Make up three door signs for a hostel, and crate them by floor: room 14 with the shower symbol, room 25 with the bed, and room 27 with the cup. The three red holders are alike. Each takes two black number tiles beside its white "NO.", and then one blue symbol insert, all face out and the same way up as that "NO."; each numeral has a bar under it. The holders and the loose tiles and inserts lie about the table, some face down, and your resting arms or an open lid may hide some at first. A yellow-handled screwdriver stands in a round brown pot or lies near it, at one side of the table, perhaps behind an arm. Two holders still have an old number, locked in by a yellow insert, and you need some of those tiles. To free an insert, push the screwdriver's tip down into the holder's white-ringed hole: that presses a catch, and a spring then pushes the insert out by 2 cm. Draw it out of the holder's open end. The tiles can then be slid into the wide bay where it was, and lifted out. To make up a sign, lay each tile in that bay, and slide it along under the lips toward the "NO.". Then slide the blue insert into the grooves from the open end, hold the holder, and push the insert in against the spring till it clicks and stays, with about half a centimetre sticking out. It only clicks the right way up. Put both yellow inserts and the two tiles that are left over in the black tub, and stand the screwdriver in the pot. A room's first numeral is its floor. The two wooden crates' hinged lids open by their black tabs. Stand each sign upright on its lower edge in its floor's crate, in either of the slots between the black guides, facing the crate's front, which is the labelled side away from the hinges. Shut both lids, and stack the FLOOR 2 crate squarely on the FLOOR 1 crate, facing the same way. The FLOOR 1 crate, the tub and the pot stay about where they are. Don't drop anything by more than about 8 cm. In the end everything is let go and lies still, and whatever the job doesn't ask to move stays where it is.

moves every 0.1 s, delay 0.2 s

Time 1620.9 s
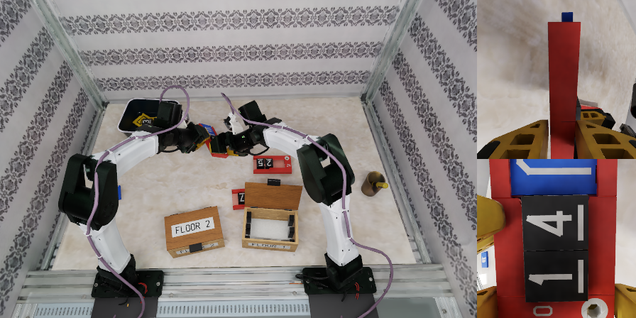C556 R477699387422562506560571537070 L468691396555569547566430525016

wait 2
R500500500500500500522
R500500500500500500522
R500501500499500500515
R501503500
R502504499 L501498499
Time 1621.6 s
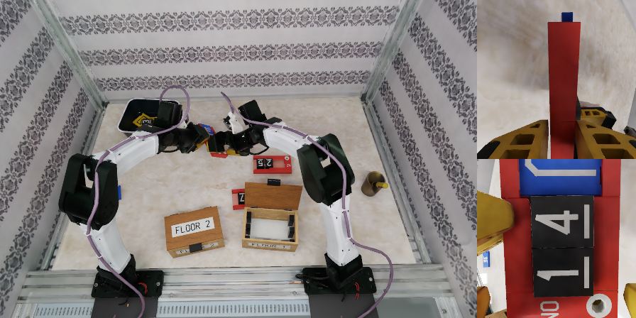C556 R477698387421561506559572538091 L468692396554570547567430526016

R502504499 L501498499
R511501497498500498500 L501498499
R520498494497499497500 L501498499
R528491492496500497500
R534484491496500497500
R534477491497501498500
